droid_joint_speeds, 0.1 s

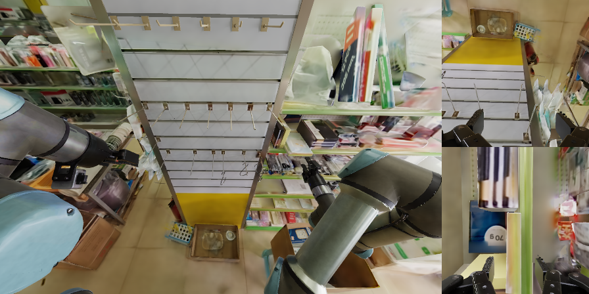R joints 44 -41 123 -263 -45 -89, 624 -455 13, 100 -2 0, 0 1 -100, 54. L joints 73 -126 112 -104 -82 -16, 378 337 269, 48 1 -88, -2 100 0, 88. Camera 75 27 615, 74 0 -67, 0 -100 1

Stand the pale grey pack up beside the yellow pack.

[0.08, 0.01, -0.14, 0.12, -0.08, -0.01, 0.38, 0.00, 0.00, 0.00, 0.00, 0.00, 0.00, 0.00]
